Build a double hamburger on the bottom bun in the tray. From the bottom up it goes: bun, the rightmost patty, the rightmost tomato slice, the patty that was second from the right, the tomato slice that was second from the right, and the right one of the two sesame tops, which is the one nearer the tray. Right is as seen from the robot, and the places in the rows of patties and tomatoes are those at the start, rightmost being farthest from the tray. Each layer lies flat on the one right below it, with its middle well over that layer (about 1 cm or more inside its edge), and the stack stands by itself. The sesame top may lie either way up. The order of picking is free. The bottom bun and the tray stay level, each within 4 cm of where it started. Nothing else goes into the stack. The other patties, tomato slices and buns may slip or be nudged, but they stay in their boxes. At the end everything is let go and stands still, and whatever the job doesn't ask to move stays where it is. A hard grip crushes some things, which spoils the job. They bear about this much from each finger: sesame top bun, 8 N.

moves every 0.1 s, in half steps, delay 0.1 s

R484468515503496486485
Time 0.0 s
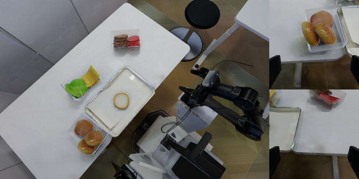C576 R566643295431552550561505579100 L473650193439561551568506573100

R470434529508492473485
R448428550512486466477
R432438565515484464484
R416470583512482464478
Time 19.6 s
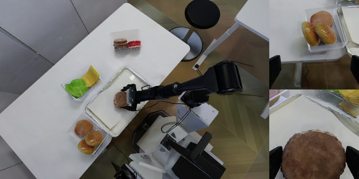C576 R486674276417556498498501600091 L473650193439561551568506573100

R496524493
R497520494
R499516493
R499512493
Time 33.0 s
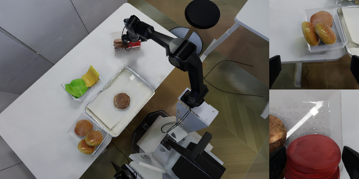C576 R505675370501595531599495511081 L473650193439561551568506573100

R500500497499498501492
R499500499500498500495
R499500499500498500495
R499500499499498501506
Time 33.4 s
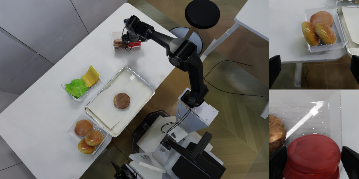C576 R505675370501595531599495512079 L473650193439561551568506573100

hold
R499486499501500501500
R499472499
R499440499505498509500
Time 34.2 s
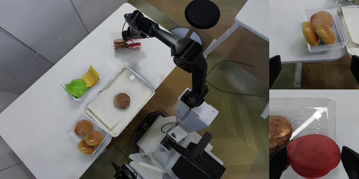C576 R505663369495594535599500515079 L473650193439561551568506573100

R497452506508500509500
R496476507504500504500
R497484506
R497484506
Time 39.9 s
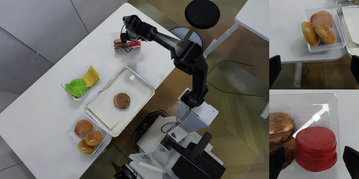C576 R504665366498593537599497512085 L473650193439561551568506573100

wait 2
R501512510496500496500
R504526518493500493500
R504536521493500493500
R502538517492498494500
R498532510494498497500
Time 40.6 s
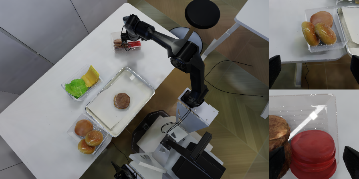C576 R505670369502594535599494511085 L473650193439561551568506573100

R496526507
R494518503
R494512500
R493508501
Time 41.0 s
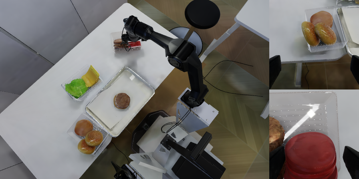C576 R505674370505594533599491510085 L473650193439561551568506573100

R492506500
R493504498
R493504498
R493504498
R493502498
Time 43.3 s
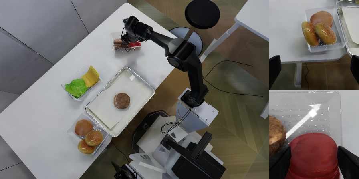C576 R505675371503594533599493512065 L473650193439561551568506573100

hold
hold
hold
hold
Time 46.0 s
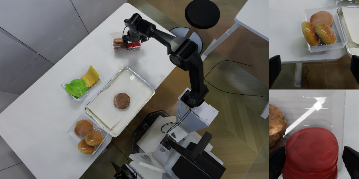C576 R505676368498597524599498517084 L473650193439561551568506573100

R499496501
R499496501
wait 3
R500500500
R500502500
hold
hold
R500502500499500501495
R500500500500500500495
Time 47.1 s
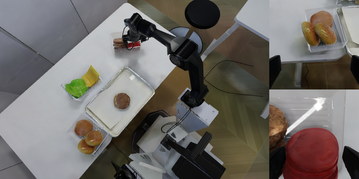C576 R505675368497597525599499517083 L473650193439561551568506573100

R500502500500500500492
R500502500500500500492
R500502500500500500492
R501502499500500500492
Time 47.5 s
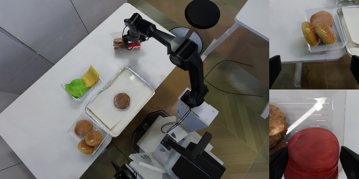C576 R505675368497597524599499517075 L473650193439561551568506573100

R501502499500500500495
R500502500500500500495
R500488500501500501506
R500472500
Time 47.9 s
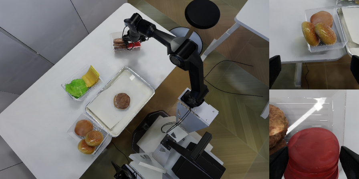C576 R505675368497597524599499517075 L473650193439561551568506573100

R500442500507498507500
R500410500512496513500
R499388501517496517500
R501384501517496517500
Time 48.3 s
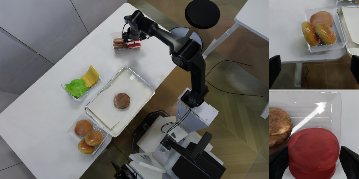C576 R504668369493596528598502518075 L473650193439561551568506573100

R501422501511496512500
R501456501506498506500
R504480502
R503488500
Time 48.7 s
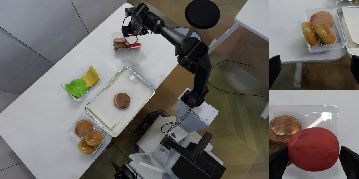C576 R504657369487593534598507519075 L473650193439561551568506573100

R503488500
R503488500
R503488500
R501490501
R501492501
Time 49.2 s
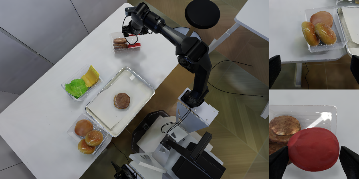C576 R504657369487593533598507519075 L473650193439561551568506573100

R500496500
hold
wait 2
R500498450504482504500
R500496401508466509500
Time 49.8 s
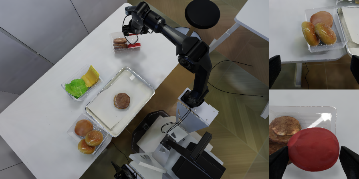C576 R505656368486593534598507520075 L473650193439561551568506573100

R495496367519450517500
R486496354526442528500
R480500354533438535500
R476502355534436539500
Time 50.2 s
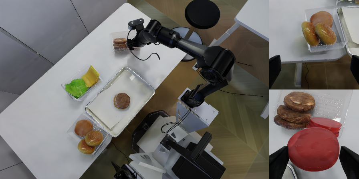C576 R506654347468588536588513545075 L473650193439561551568506573100

R466508353536434543500
R463512350537432545500
R457516350536434546500
R454518350536434546500
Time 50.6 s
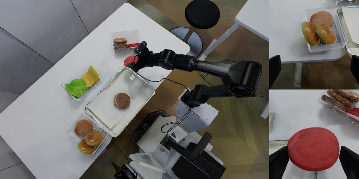C576 R503656322437570533561518577075 L473650193439561551568506573100

R452518350530436543500
R450520346527438540500
R455524347523442536500
R460534356523446530500
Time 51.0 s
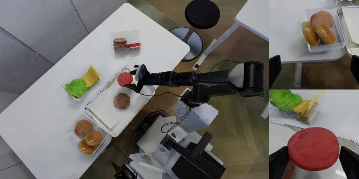C576 R495660297414549515525513596075 L473650193439561551568506573100

R474548379516456520500
R482558396514464512500
R490558435508478506500
R498554469504490504500
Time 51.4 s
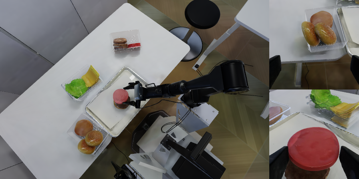C576 R490667278408539497499505600074 L473650193439561551568506573100

R503542489
R504534493
R504526496
R506522494
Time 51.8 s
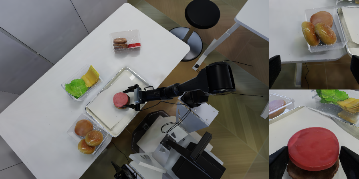C576 R489673276408538495496504600074 L473650193439561551568506573100

R506516494
R506512494
R506510494
R506510494
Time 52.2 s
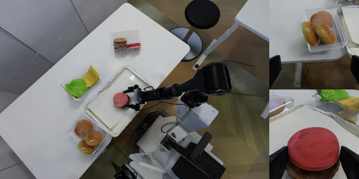C576 R489674276407538495496504600074 L473650193439561551568506573100

R506510494
R504508496
R503504497
hold
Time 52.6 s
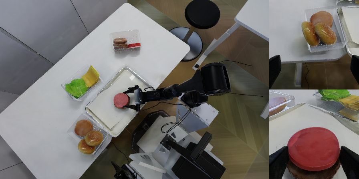C576 R490675275408538495496504600074 L473650193439561551568506573100

hold
hold
hold
R500500500500500500526
R501500501500500500526
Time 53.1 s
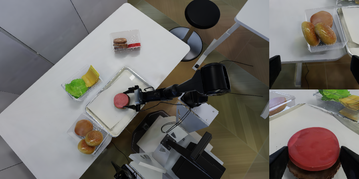C576 R490675275407538495496504600080 L473650193439561551568506573100

R507484502500500500515
R513470502
R518444522500508503500
R521426543498514504500
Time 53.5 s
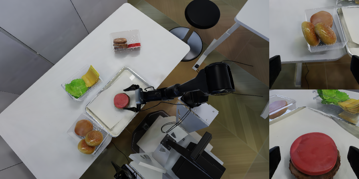C576 R491671275407536495496504600099 L473650193439561551568506573100

R520430594496532496500
R517444641493548487500
R515452667485558476500
R514450674480560473500
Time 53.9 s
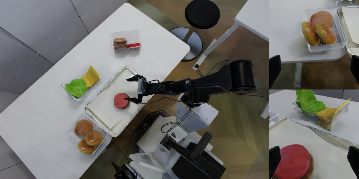C576 R493661291408538511515506599099 L473650193439561551568506573100

R514456672470556468500
R512464670464554465500
R510480670453548462500
R507500667446540460500
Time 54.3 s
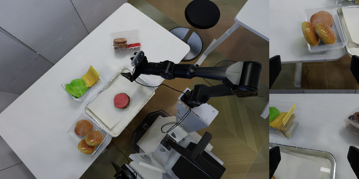C576 R494653321424556533549515586099 L473650193439561551568506573100

R499522656437528463500
R492534648433522467500
R489548643434512474500
R486554637438504481500
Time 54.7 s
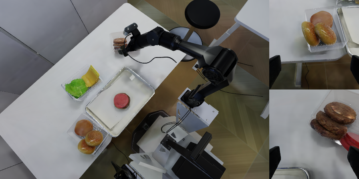C576 R492657349443579524568529567099 L473650193439561551568506573100

R488550616454498492500
R490542597468494498500
R491526572479494501500
R493516556484494501500
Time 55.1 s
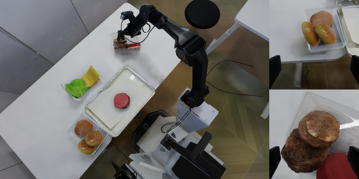C576 R489667370447585504571541557099 L473650193439561551568506573100

R499504528490496501500
R505496509494498500500
R507490499
R504486499
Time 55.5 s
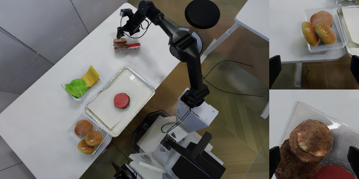C576 R488670376447585499570544556099 L473650193439561551568506573100

R504486499
R506488497
R506492497
R504494502
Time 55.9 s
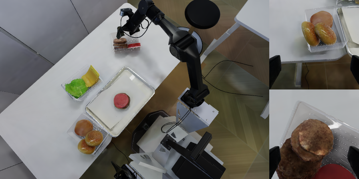C576 R488669376447585498570544556099 L473650193439561551568506573100

R501494501
R500494500
hold
hold
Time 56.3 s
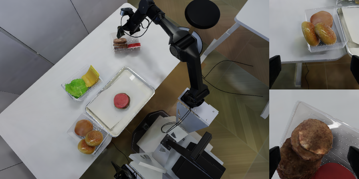C576 R489669376447585498570545556099 L473650193439561551568506573100

R487518495500500497500
R475536491502500493500
R466550493502500493500
R462558495504500493500
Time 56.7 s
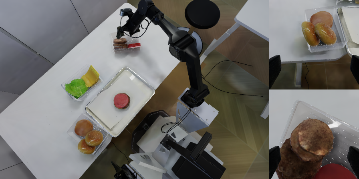C576 R488671375448585498571544555099 L473650193439561551568506573100

R467552501504500496500
R474542505
R481530507
R486522508
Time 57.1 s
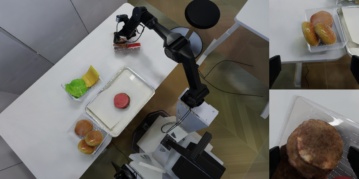C576 R483678373450587497571543555099 L473650193439561551568506573100

R490514507
R493510507
R494508506
R494508506
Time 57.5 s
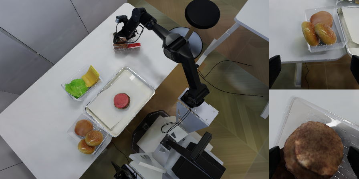C576 R482680374450586497572543555099 L473650193439561551568506573100

R496508504
R497508506
R497506503
R499506501
R500504500501500499495
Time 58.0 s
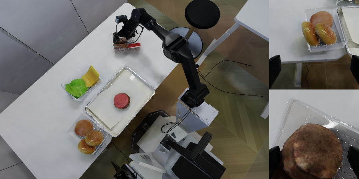C576 R482680375450587499572542556099 L473650193439561551568506573100

R500502500500500500495
R500500500500500500490
R501502499500500500490
R501502499500500500490
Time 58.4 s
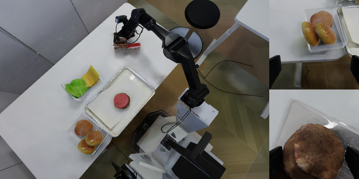C576 R481681375450587500572542556089 L473650193439561551568506573100

R501502499499500499490
R503486497499500499495
R504472496499500499495
R507440493501500501495
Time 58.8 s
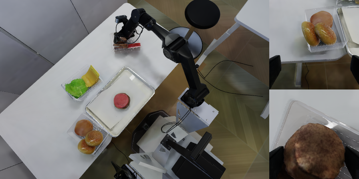C576 R482680375450587500572541556087 L473650193439561551568506573100

R509412492504500504505
R509392492507502507500
R507382490510504510500
R507416493507504507500
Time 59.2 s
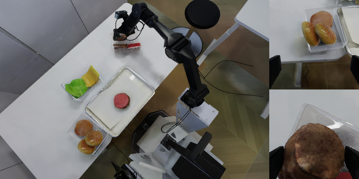C576 R482669374449586502572542556087 L473650193439561551568506573100

R504454496504502504500
R506482497
R506492497
R506492497
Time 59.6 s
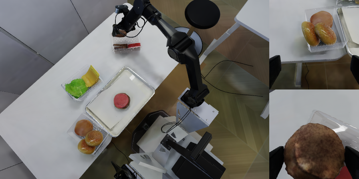C576 R482662374446584505571542556087 L473650193439561551568506573100

R506492497
R504494499
R504496499
hold
hold
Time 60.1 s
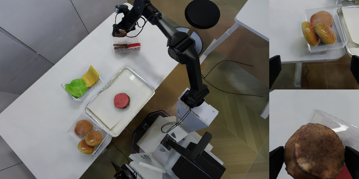C576 R482661373446584504571542556087 L473650193439561551568506573100

hold
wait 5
R510494449500496497500
R520488399503492494500
R521482365513486499500
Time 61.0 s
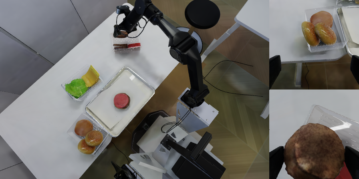C576 R485661369448586503572542555087 L473650193439561551568506573100

R511478352521480505500
R507482350528474509500
R505486352534472512500
R498492350538468517500
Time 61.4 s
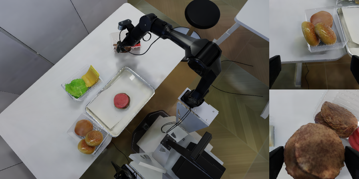C576 R490657343447585505565537567087 L473650193439561551568506573100

R493494350541464519500
R487500350543458522500
R483502348542456524500
R480504345540452525500
